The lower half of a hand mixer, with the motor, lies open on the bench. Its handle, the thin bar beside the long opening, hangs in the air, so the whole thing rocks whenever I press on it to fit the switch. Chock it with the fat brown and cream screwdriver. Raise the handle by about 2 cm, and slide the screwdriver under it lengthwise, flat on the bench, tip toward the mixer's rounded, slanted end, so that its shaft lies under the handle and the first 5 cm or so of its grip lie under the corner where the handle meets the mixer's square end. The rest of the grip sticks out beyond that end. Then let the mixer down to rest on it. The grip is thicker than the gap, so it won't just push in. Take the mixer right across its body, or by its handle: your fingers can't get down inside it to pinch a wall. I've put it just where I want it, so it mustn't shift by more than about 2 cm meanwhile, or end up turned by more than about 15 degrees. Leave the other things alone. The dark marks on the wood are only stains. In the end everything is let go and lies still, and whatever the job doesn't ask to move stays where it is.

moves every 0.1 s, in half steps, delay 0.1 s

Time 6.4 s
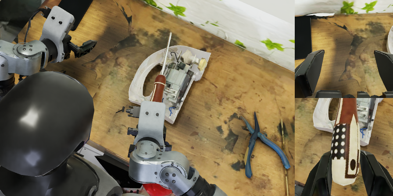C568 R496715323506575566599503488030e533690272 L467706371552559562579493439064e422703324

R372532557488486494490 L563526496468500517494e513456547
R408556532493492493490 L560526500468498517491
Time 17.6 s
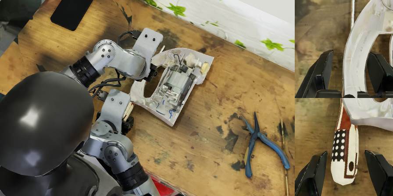C568 R486732332523577559591504459047e501710272 L499729361520591536588499453042e452695329

R533444485506486513500 L433420526517506479500
R564460463504486502500 L398446536524510471500
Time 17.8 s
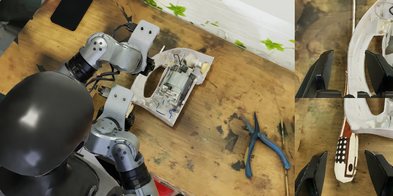C568 R486726333516576562592511463047e503710271 L494721364524589539588498452042e447696330

R587476443503486493500 L386458539529512468500e361526503
R588482437503488491500 L401454536532514466500e369512490
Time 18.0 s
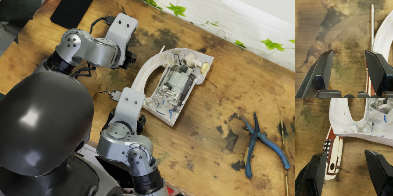C568 R496724328518575563594506466047e510709267 L482719368531583546587495450042e435698331

R582488439502490489500 L424460530525510473500
R577486447502490489500 L447468525520508479500
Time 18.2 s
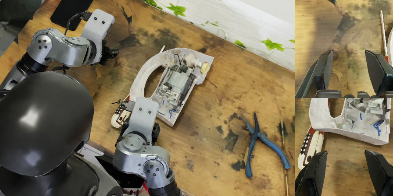C568 R503724322518575564595503469047e516706260 L474717370540577551584492446042e426699330

R560488461502492492500e552460438 L469476519513502487500
R548490472503496493500e537464448 L482488512507498493500
